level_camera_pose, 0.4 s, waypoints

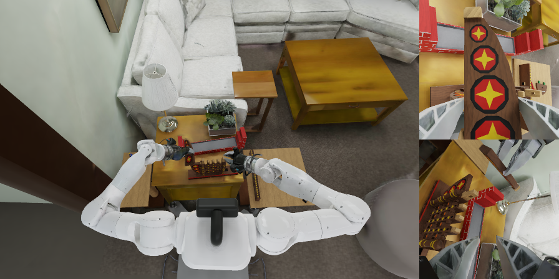R 80 1073 506, -65 57 49, -21 -77 61, 27. L -131 1113 540, 55 76 34, 80 -60 5, 57. Camera 1389, -1 87 50, 100 1 0
R520768376435557549479423561027 L467778385555576534580440505057

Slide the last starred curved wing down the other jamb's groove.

R511766376432556547463418544026 L477770391558572538574434512016
